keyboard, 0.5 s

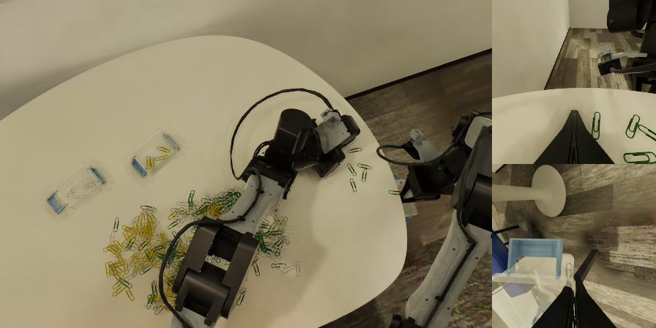R 330 1167 395, -48 86 -15, 85 50 15, 2. L 207 1088 491, 82 39 42, 46 0 -89, 0. Camera 1100, 0 93 37, 100 0 0

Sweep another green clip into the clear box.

R> x2 L> d27 f1 s23 e4
